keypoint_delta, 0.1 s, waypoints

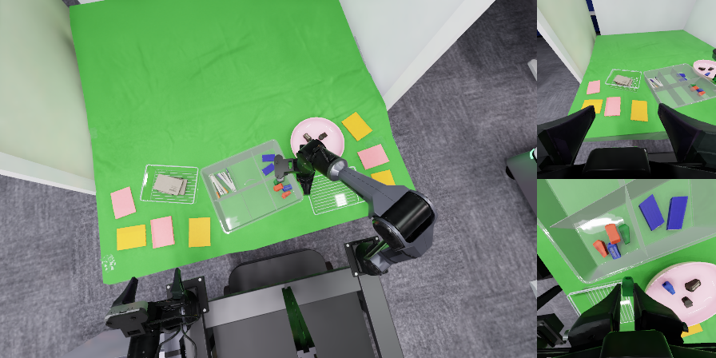R 116 797 195, 1 100 -2, -4 2 100, 18. L -283 632 -107, -18 52 84, 98 3 19, 100. Camera 884, 0 97 22, 100 0 0

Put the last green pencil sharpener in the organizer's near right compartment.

R431510428505501520491499488 L500500500
